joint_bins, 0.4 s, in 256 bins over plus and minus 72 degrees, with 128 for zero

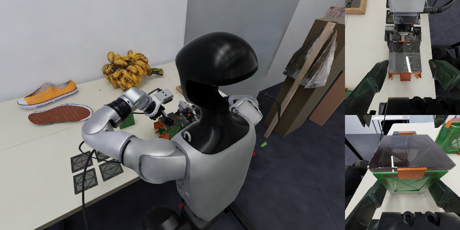R joints -41 -60 53 12 47 -12 57, 260 -77 37, 5 91 -42, 100 -6 -1, 73. L joints -86 47 -63 -10 -59 53 -39, 255 -39 112, -5 -64 -77, -100 6 2, 80. Camera -175 232 572, 62 -43 -66, -57 -83 0

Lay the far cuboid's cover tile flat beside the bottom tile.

128 128 128 128 128 128 128 187 128 127 128 128 128 128 129 255
